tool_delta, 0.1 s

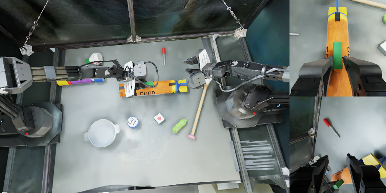R 183 725 392, -65 65 39, 37 73 -58, 36. L -8 744 309, 70 72 7, 7 2 -100, 16. Camera 835, -1 95 32, 100 1 0

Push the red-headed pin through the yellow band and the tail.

R506479516498511483501 L500500500500500500484
